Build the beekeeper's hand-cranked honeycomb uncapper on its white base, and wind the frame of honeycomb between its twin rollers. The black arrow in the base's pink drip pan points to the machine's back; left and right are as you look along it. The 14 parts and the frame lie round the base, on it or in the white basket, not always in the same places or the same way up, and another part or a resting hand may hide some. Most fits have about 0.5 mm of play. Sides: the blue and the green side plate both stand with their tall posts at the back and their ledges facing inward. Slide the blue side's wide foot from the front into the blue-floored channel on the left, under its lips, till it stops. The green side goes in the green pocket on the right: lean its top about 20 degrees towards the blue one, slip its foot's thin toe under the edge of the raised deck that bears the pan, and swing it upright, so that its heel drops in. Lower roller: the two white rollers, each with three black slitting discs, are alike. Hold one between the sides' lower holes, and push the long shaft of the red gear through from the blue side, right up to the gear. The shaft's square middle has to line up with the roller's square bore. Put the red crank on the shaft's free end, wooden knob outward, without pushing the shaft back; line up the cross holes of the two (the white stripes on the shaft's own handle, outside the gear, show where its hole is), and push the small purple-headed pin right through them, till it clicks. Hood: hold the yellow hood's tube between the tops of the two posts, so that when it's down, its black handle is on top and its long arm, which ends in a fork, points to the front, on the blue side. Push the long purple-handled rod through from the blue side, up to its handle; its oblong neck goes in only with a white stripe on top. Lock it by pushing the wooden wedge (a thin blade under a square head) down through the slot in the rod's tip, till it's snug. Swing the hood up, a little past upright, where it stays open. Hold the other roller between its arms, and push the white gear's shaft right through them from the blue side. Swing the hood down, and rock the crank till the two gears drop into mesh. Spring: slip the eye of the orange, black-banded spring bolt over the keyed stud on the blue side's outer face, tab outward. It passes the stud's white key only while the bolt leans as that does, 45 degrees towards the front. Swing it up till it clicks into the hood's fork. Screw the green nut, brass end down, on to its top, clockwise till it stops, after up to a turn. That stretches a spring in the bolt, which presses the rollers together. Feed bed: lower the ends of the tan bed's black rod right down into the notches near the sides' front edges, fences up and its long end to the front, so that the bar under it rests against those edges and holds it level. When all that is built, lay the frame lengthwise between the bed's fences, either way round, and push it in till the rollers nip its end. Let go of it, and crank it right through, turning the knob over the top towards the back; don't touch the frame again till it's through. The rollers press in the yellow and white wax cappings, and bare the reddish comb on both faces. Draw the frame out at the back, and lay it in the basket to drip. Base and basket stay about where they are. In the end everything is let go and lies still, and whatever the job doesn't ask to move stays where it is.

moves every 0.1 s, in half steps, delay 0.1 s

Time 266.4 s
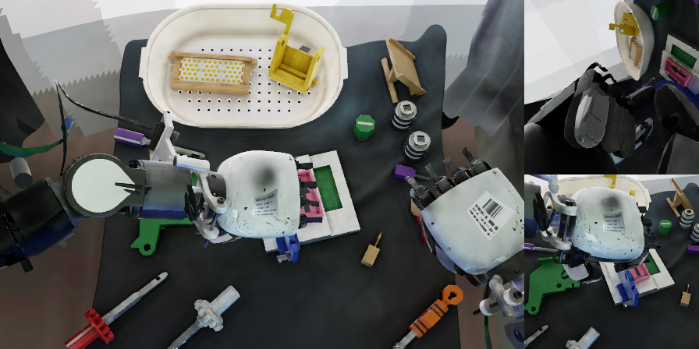C568 R543673304465584542554554436001 L492673305515590459598493520020

R428560467545458467500 L397450537
R428562465543458467500 L395456537
R428562465543458465500 L393460536
R430562467543460465500 L393472534
R430562467543460465500 L393480534
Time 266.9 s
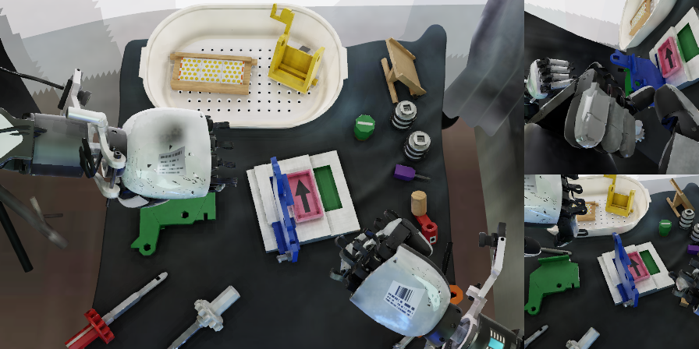C568 R529684298473572563584550479001 L471664312515590459598493520020

R432560469543460465500 L432490521
R435556471543462465500 L471496509
R443550478537468470500 L496498500
R452542481531472475500
R460534486526478479500
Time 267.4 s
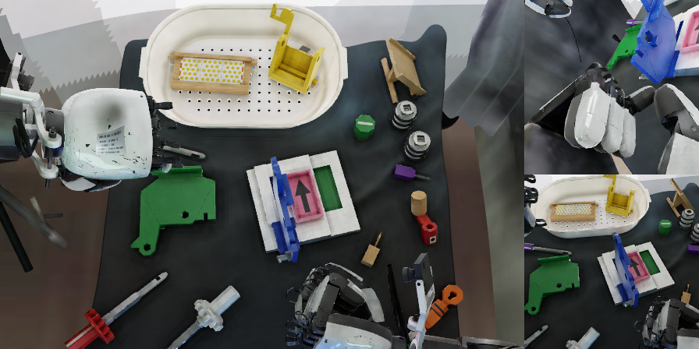C568 R514697291469553579595520524001 L458662316516590460597493523020

R465528492522482482500
R473520507515488488500
R478514522509492493500
R488506519506496495500
R495502511
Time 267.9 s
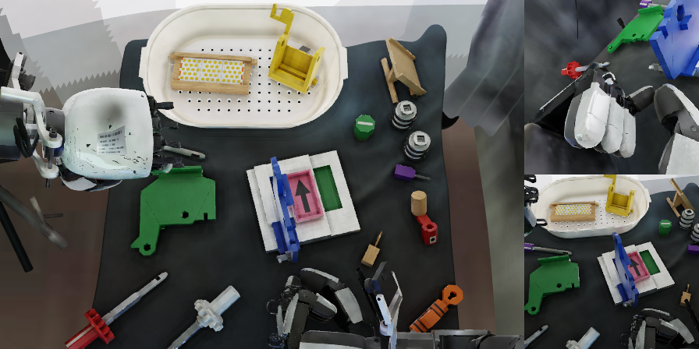C568 R509701292466546582594507534001 L459662316516590460597493523020

hold
hold
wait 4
R499500506
R497500512
R498500514
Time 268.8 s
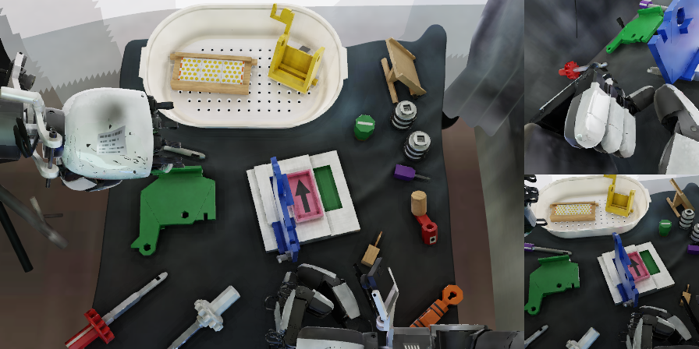C568 R508701293466546582593507535001 L459662316516590460597493523020

R498498514
R496498515
R496498515
R498500514
R498500516
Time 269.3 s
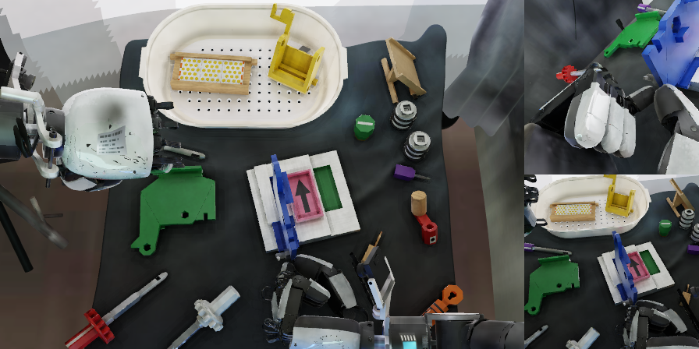C568 R507701296466546582593507535001 L459662316516590460597493523020

R498500514
R500500500
R500500500500500500500
hold
hold
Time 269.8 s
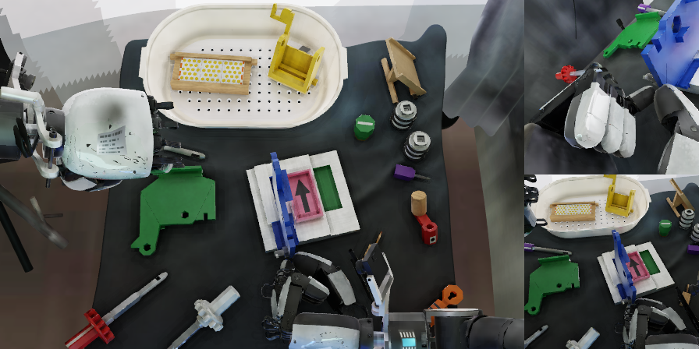C568 R507701297465546582593507536001 L459662316516590460597493523020

hold
hold
R501498506
R501496512500504502500
R499496510
R499496508
